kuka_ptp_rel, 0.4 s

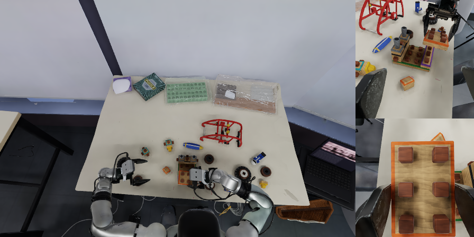R joints -63 -52 51 -23 51 45 32, 245 16 104, 5 74 -67, 100 -3 5, 63. L joints -75 99 -95 17 -91 -20 -84, 255 210 183, 22 -92 -34, -96 -26 8, 80. Camera 71 60 1021, 48 2 -88, 4 -100 0

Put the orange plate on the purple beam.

R: PTP_REL {A1 -9.09, A2 9.28, A3 5.12, A4 4.52, A5 0.70, A6 12.84, A7 -1.78}
R: GRIP(49.8)
L: PTP_REL {A1 0.06, A2 -0.20, A3 -0.05, A4 0.44, A5 -0.21, A6 -0.19, A7 -0.24}
L: GRIP(80.7)
